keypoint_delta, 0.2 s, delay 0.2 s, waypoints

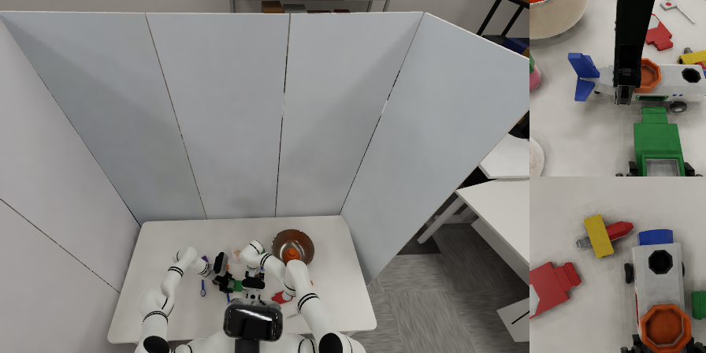R -31 1255 449, 1 100 2, -99 1 11, 46. L -147 1263 422, 52 85 -7, -11 -1 -99, 50. Camera 1295, 1 75 66, 100 -1 0

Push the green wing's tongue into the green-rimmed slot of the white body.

R499501499482500502519500498 L505503499502501518497500484
